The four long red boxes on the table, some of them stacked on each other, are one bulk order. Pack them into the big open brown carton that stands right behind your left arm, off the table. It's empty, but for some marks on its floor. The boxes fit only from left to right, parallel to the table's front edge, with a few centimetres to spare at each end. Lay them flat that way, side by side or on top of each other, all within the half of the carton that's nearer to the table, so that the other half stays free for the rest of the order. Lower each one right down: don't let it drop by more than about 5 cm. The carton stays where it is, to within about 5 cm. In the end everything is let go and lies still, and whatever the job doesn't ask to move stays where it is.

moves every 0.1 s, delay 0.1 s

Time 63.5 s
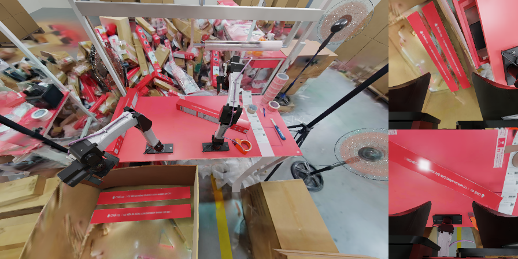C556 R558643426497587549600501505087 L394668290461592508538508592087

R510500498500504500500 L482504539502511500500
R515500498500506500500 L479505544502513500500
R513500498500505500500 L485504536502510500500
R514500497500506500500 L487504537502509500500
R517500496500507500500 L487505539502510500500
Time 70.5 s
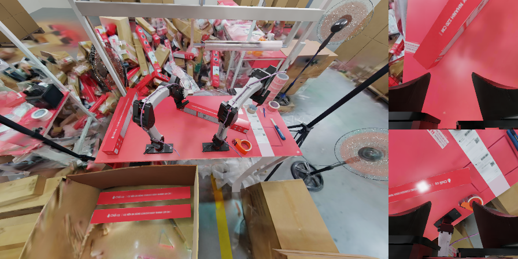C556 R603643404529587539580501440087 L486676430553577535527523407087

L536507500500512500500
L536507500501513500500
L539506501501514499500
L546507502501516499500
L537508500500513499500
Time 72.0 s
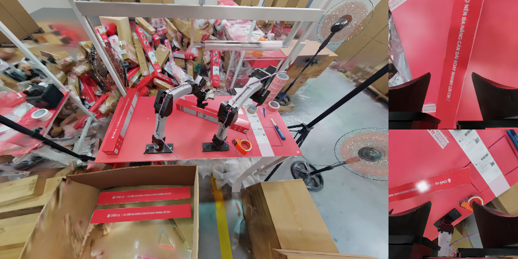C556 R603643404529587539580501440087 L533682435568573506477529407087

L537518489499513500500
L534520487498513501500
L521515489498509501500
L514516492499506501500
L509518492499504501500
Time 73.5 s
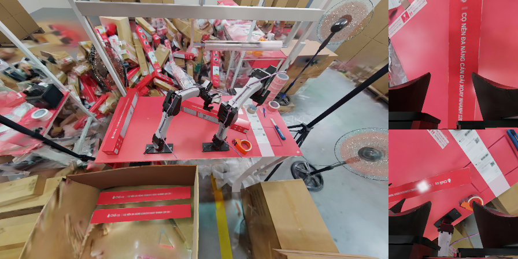C556 R603643404529587539580501440087 L548690435571570496463532413087

L500521488496502504500
L500521488496502504500
L500521488496502504500
L500521488496502504500
L500521488496501504500
L500518490496501504500
L500510494498500502500
L500505497
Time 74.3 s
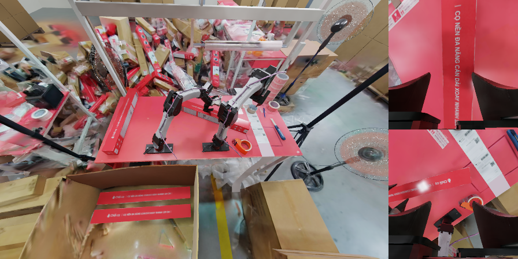C556 R603643404529587539580501440087 L549694433569572493461529413087

L499503497
L499502497
L499502497
L499501498
L500501498
L500501498
L500501498
L500501498
L500501498
L500501498
L499501498
hold
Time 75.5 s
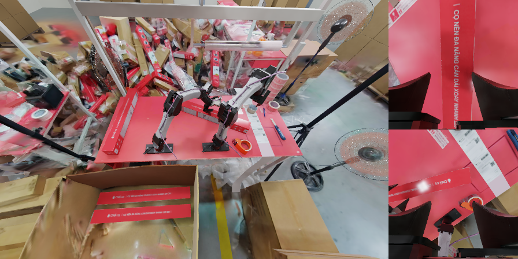C556 R603643404529587539580501440087 L549695433569572492461528413087

hold
hold
hold
L499499498
L498501495
L497501493
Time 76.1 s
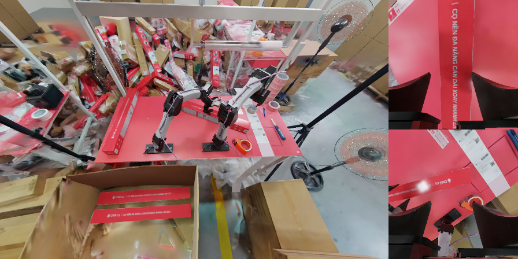C556 R603643404529587539580501440087 L548697432568572492460527412087

L496497493
L496491494
L497485497502499498500
L499484500503499498500
L500487501503499498500
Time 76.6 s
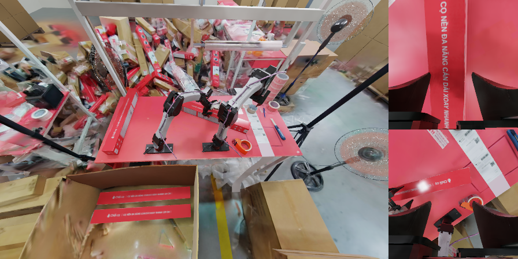C556 R603643404529587539580501440087 L547702429567574490460524412087

L500490500503499498500
L499492500503499498500
L499491501503499498500
L499490503
L501491506
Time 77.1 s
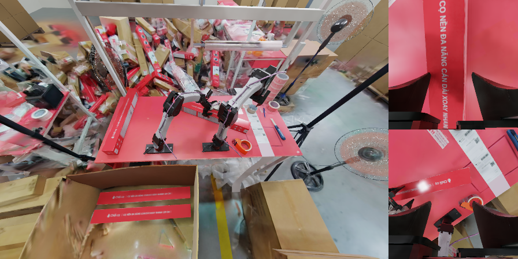C556 R603643404529587539580501440087 L547704429568573490460525412087

L502492508
L503493510
L504495513
L505496515
L505499515
L503503512498499501500
L501504509496499502500
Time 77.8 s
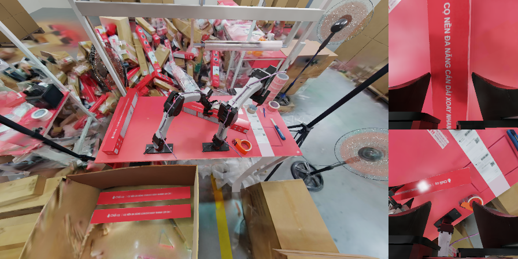C556 R603643404529587539580501440087 L549704430568573491460526412087

L501505508494500503500
L500508507492500503500
L500508507492500502500
L499507506493499501500
L499507505492499501500
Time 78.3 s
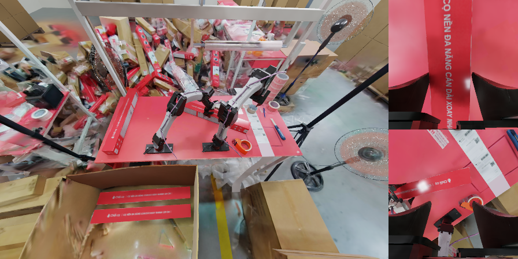C556 R603643404529587539580501440087 L549707431564575485459517411087

L498507504491499502500
L498509504490499502500
L498510504490499502500
L499509504491499502500
L499507504492499502500
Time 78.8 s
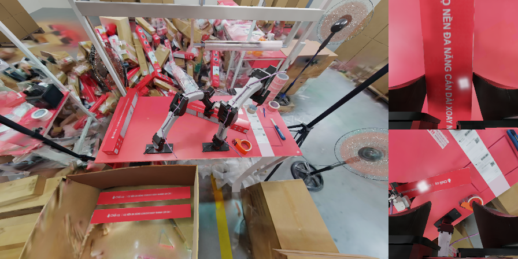C556 R603643404529587539580501440087 L549710430561576477458506409087

L499504504494499500500
L499501505497499499500
L498498505
L498499505
L498499505
L498499505
L498498505
L498498505
L498498505
L498498505
L498498505
L498498505
L498499505
L498498505
L498499505
L498499505
L498499505
L498498505
L498498505
L498498505
L498499505
L498498505
L498499505
L497499505
L498498505
L498499505498499499460
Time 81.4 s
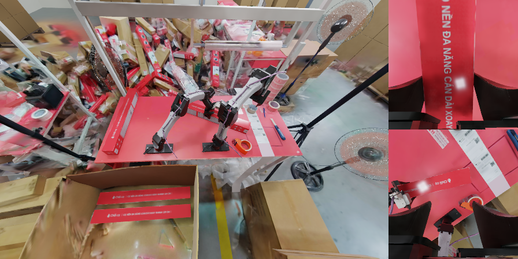C556 R603643404529587539580501440087 L549712430559576474458502409087

L498499505498499499460
L498499504498499499460
L498499504498499499460
L498499504498499499460
L498493504
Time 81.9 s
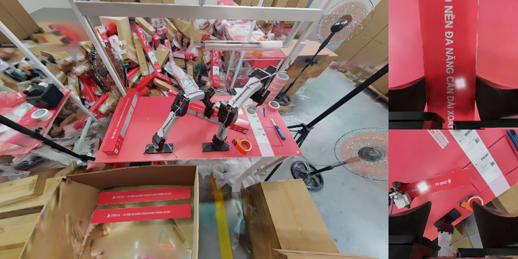C556 R603643404529587539580501440087 L549712430559576474458502409079

L497487504499499499490
L497476504501499497490
L497464504503499496490
L489450507505497496490
L481436510507495495490
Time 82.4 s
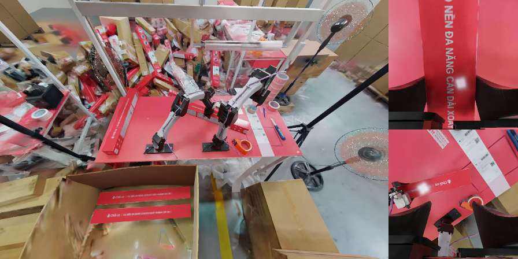C556 R603643404529587539580501440087 L548712429558576473458499409079

L472430515509492494490
L479434516509493492490
L477435517509493491490
L474438514507493491490
L481447509506495492490
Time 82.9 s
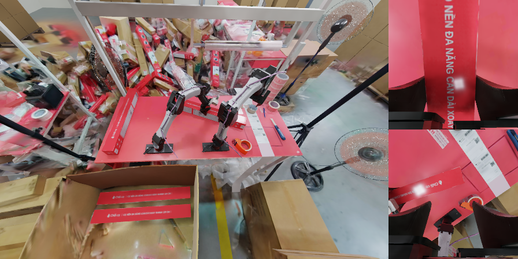C556 R603643404529587539580501440087 L538703432558578479465500406079

L476448511507493492490
L470449510506492493490
L463448511506490493490
L473450512507492492490
L472452511507491492490
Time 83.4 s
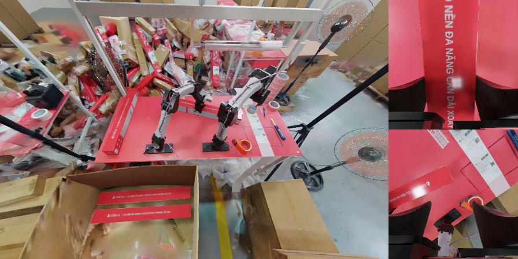C556 R603643404529587539580501440087 L525698435560579484475499403079

L470455508507491493490
L463457506506490493490
L471457507506492493490
L470457507507491493490
L468458504507491493490
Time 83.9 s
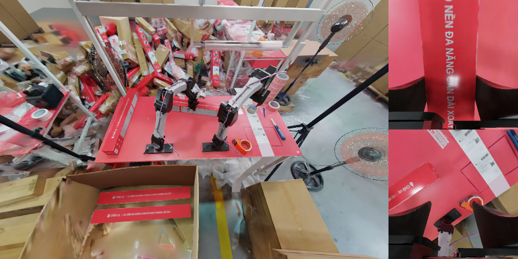C556 R603643404529587539580501440087 L511694438561579492488499401079

L462459501506489493490
L471460504507491493490
L471460504507491493490
L469461501507491494490
L463462499506489494490
